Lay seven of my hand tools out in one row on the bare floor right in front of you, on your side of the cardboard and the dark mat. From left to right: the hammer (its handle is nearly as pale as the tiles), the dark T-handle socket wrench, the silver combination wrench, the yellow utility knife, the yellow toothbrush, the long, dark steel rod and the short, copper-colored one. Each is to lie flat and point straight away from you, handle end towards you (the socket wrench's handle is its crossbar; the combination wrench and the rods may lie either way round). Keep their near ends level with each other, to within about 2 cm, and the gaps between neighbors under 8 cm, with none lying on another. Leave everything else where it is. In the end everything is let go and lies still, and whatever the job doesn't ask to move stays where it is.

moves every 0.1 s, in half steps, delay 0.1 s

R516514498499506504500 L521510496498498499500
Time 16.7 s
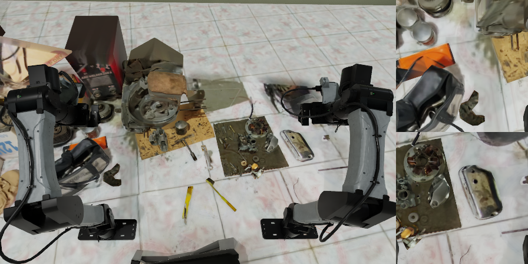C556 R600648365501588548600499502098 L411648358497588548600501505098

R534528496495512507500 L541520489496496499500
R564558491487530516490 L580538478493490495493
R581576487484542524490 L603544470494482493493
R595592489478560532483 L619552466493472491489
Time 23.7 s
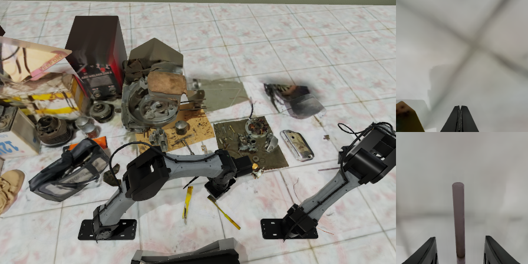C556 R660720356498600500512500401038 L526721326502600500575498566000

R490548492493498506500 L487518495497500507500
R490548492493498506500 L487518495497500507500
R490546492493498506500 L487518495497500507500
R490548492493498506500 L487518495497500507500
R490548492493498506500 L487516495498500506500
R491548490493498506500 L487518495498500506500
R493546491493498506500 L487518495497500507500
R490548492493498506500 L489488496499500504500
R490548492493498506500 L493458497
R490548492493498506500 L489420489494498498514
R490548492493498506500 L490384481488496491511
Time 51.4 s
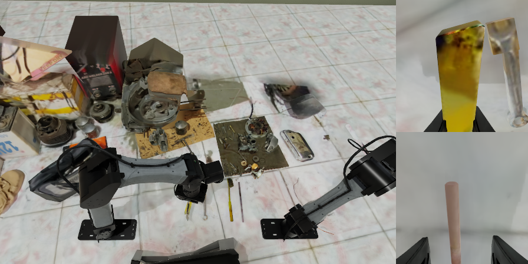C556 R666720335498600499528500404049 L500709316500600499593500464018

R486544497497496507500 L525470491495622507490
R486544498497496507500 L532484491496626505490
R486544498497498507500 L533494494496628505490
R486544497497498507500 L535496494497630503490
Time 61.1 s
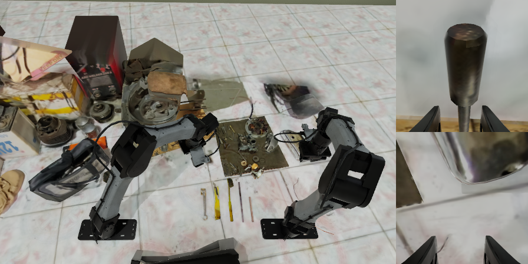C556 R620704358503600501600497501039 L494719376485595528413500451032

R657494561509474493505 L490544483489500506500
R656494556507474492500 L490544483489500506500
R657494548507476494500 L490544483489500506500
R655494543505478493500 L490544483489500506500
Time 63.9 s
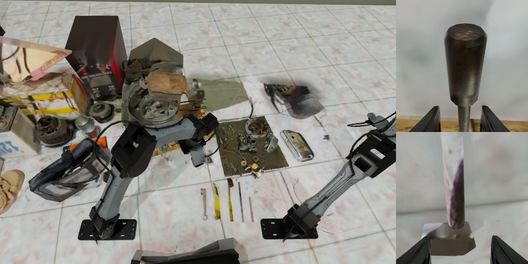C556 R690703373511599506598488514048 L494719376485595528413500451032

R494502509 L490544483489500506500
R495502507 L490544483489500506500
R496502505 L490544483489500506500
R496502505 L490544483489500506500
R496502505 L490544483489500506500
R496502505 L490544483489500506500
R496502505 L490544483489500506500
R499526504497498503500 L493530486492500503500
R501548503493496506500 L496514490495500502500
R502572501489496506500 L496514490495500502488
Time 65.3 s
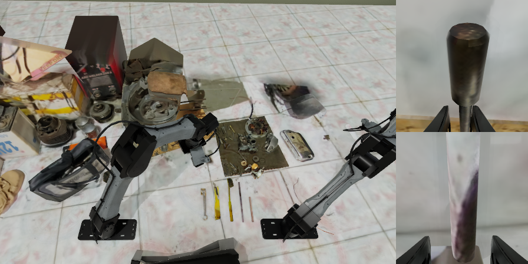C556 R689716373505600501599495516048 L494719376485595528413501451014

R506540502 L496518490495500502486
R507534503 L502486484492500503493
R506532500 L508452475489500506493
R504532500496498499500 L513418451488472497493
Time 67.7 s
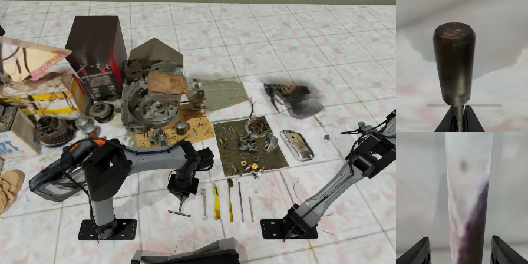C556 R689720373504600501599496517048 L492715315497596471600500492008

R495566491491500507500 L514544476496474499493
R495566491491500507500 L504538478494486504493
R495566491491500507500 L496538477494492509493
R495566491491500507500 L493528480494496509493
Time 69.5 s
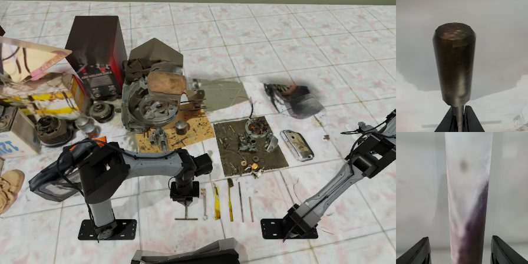C556 R689720373504600501599496517048 L495718312506596472600494503008

R495566491491500507500 L478532478491500516493
R494566493491500507500 L478530478491500516493
R495566491491500507500 L480524481495500513493
R495566491491500507500 L481520482495500513493
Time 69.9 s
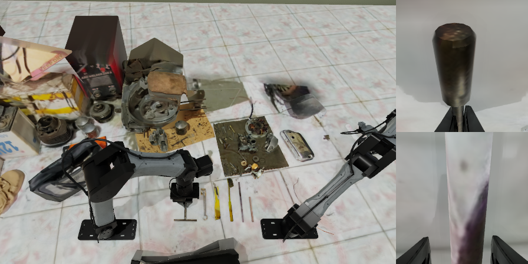C556 R689720373504600501599496517048 L495720312503596471600497503008

R495566491491500507500 L481520482495500513493
R495566491491500507500 L481520482493500512493
R495566491491500507500 L481520482494500510493
R495566491491500507500 L482520480494500510493
R495566491491500507500 L481520482494500510493
R495566491491500507500 L481520482494500510493
R495566491491500507500 L481520482494500510493
R501534496496500500495 L486510481495500507507
R506504500500500496495 L490500483497500503500
R508506501498500495487 L490498483497500503517
R510508502498500495490 L490494483497500503517
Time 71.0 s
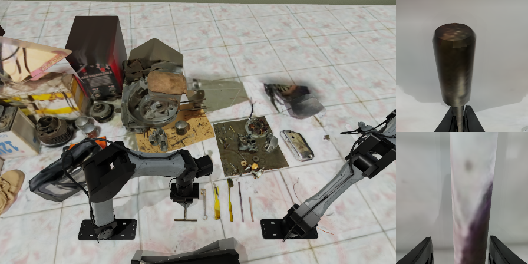C556 R689720373503600501599496517039 L495720312503596471600498503012

R508508501498500495485 L488472491497500503511
R504508500497500497489 L487448499
R503510499497500497470 L473410519499500504506
R501510498496500499476 L457380537504500501506
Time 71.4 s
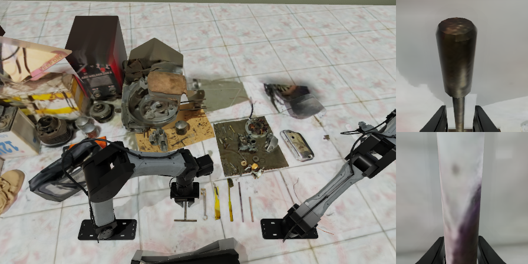C556 R691720373506600502598494517020 L495716313503596470600498503024

R494476498498500499482 L416384559507500505514
R492442499499500497481 L382402569510502508511
R489388500504498489481 L352428572512506513518
R487336501513498479490 L347440570514510514513
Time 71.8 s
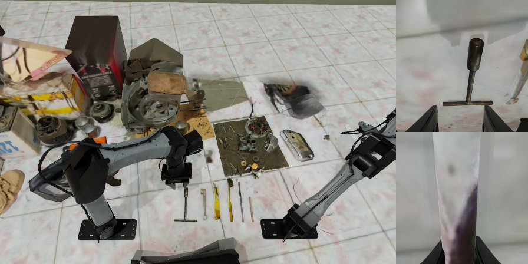C556 R689718372504600500599496517020 L483700327507597476599494508041

R437338496506486490490 L343442558516512513519
R388338489498474499490 L341442548519514512514
R341362482494458504490 L338442534520516510519
R316398476493448506490 L333444524520516510513
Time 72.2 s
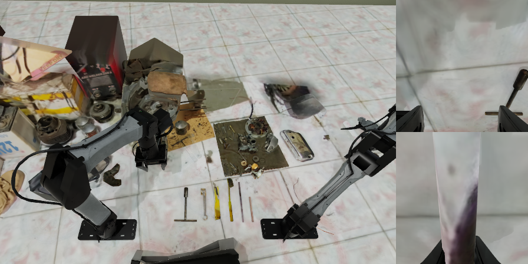C556 R677706370501600497597499526020 L460691340506599488599495510064

R312428470499440504490 L334450511515516510517
R329438475508438497490 L338454502513518512512
R345442483516434491490 L358460495509520510512
R347444488521430491490 L380462493507520509507
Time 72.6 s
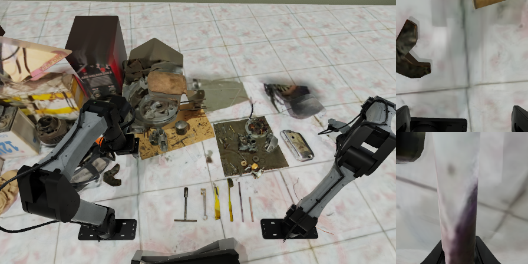C556 R644702363495599488583510554020 L433683344503600497599497512082

R343448489522424494490 L412468493506520507506
R337456486518420499490 L437474492504518506500
R335462481516418502490 L467482491500516504500
R332466478514418503490 L485486490501514503500
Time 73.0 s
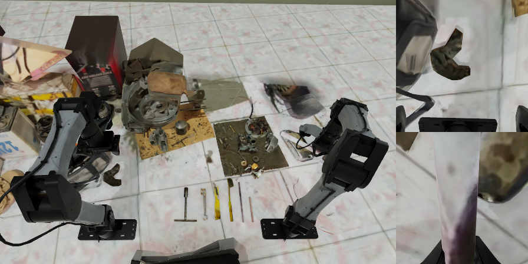C556 R617699359499600492554507584020 L421680344501600500600499507086

R329470475513416505490 L496490490501510503500
R328472472512416507490 L497494490
R328474472512416509490 L499494491
R330476468510416508490 L499494491
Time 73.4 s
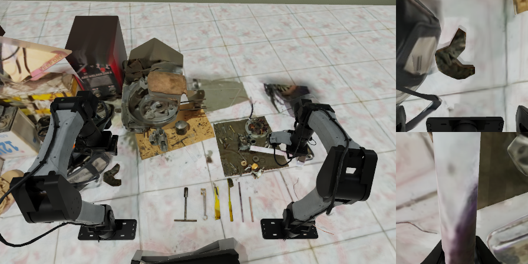C556 R588698355501600494508506599020 L421679344501600500600499503086

R330478468510416508490 L499494491
R328480466509418510490 L499494491
R328482466508420512490 L497494490
R327482469506420511490 L499494493
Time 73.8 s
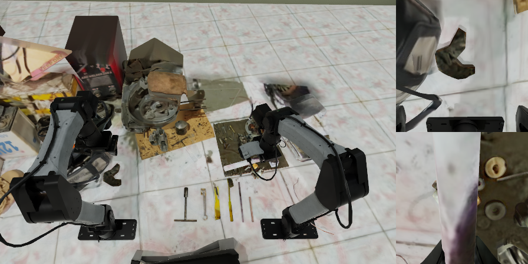C556 R560698348501600496460504592020 L420679344501600500600499503086

R323484479506422511490 L498496495
R319482483509422514490 L500500496
R317484483509424516490
R317484478507424516490
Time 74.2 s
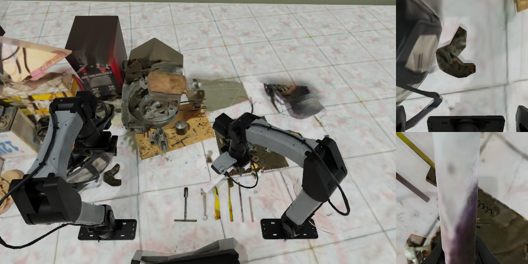C556 R532700344502600497425503566020 L420679343501600500600499503086

R316488476507426516490
R317490472505428515490
R321494469506432513490
R325496469504434512490
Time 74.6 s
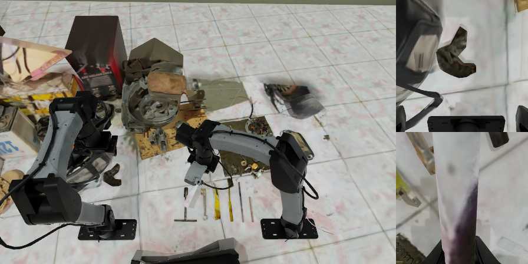C556 R502704340499600499405500532020 L420679343501600501600499503086

R334508468503440510490
R344518465503444508490
R381540469502454505490
R414554472501460503490
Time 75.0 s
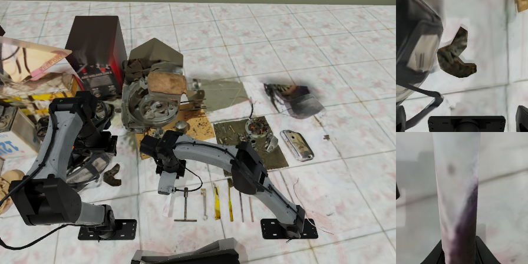C556 R474714336495600500400495503020 L420679343500600501600500503086

R463546481500474500490
R481530493499486504490
R489530496499492504490
R493538495497494501490
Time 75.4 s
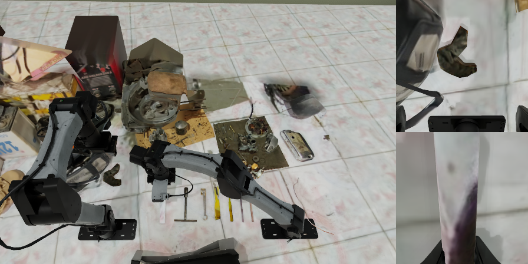C556 R471720334497600500400497494020 L420679343500600501600500503086

R494538493
R494538493
R494538493
R494538493
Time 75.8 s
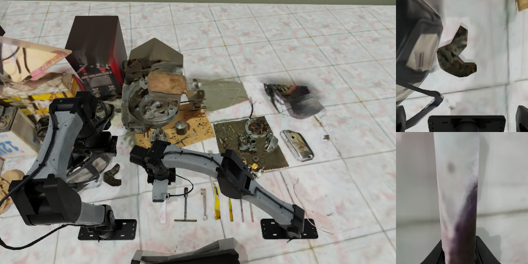C556 R471720334497600500400497493020 L420679343500600500600500503086

R494538493
R494538493
R494538493
R494538493
R489514496499498504508
R484490498501498509500
R484486498501498509518
R484484498501498509517
R490458498501498507510
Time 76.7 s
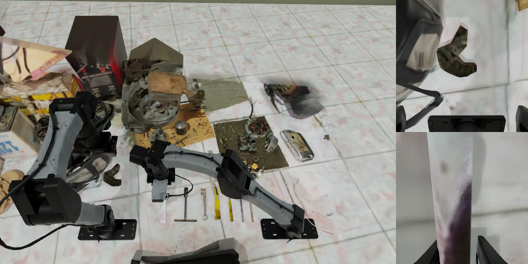C556 R469720333494600500400494493036 L420679343500600500600500503086

R503432499
R539406509501508503500
R576398520499516502500
R627410532496532499507
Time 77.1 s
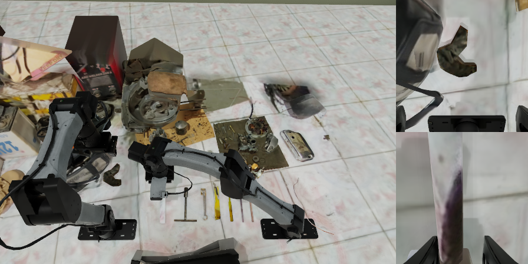C556 R473713333495600499400495493036 L420679343500600500600500503086

R648414551499546504507
R656430556500558504510
R650446556500564506506
R647458548500570504510
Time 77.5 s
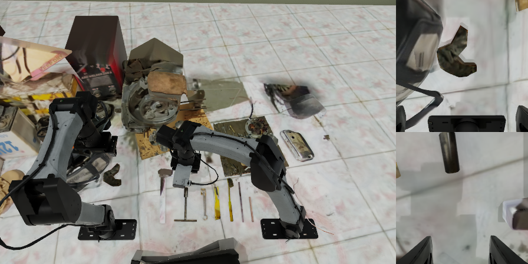C556 R500702342497600499402497520048 L420679343500600500600500503086

R650462541499574504507
R654460530499578502510
R659458523499582502507
R661460513500582500511
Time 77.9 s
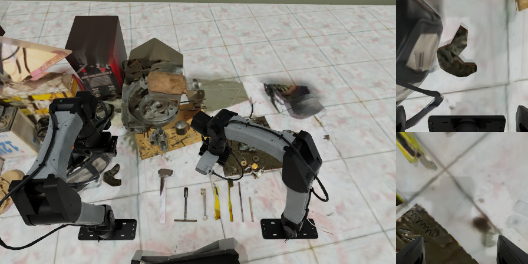C556 R526697349497600499417498556061 L420679343500600500600500503086

R666462506499584497508
R669466497495582496510
R673468492496580494507
R676470485494576493510
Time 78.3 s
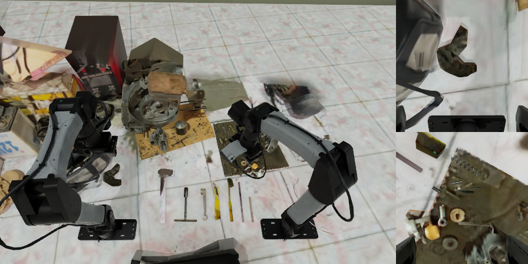C556 R554691352496600501450497587074 L420679343500600500600500503086

R674470479494572493506
R672472474494566493508
R669474471494558493505
R653476469492544493506
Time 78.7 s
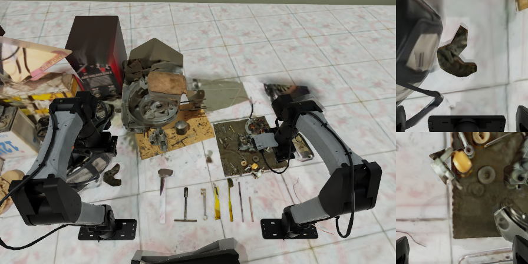C556 R583686353497600502490498600084 L420679343500600500600500503086

R633478469494530493500
R596478476496516494500
R569478483498506495500
R538484487
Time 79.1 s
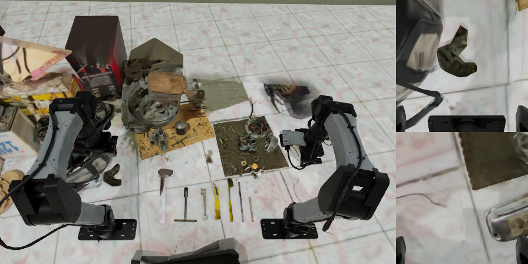C556 R602684350499600501509499600087 L420679343500600500600500503086

R517490490496496499500
R506494491496494499500
R505494493
R502492494
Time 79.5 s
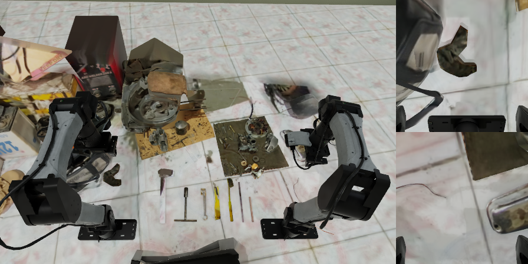C556 R604684349499600500507500600087 L420679343500600500600500503086

R502492494
R502492494
R503494493
R502494494
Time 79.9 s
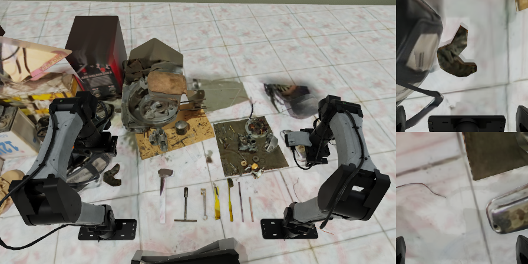C556 R604683349499600500506500600087 L420679343500600500600500503086

R504494495
R504494495
R504496495
R504496495
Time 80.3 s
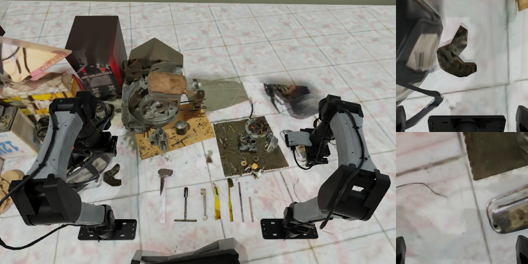C556 R604683349499600500506500600087 L420679343500600500600500503086

R504496495
R504496495
R504496495
R503496497
R503496497
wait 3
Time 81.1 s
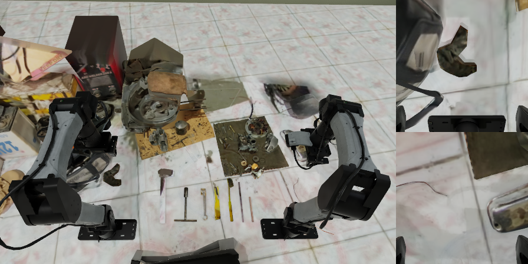C556 R604683349500600500506501600087 L420679343500600500600500503086

hold
hold
hold
hold
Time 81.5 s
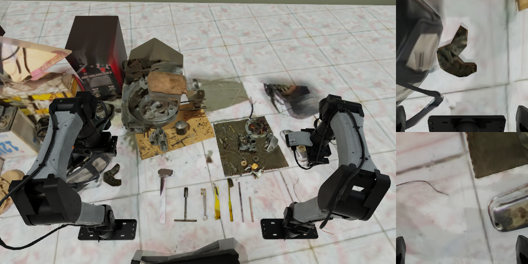C556 R604683348500600499506501600087 L420679343500600500600500503086

hold
hold
hold
hold
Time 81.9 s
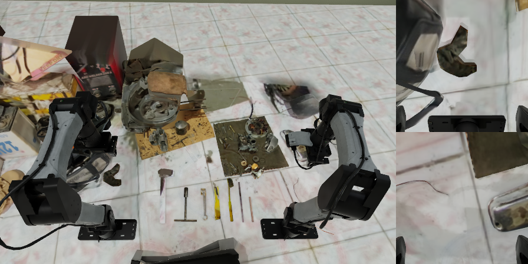C556 R604683348500600499506501600087 L420679343500600500600500503086

hold
hold
hold
hold
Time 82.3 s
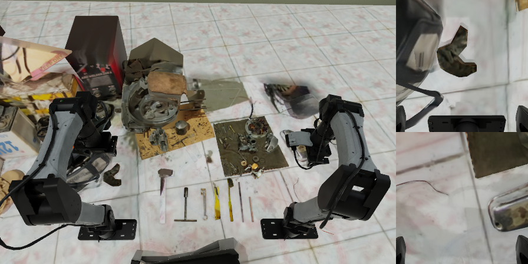C556 R604683348500600499506501600087 L420679343500600500600500503086

done
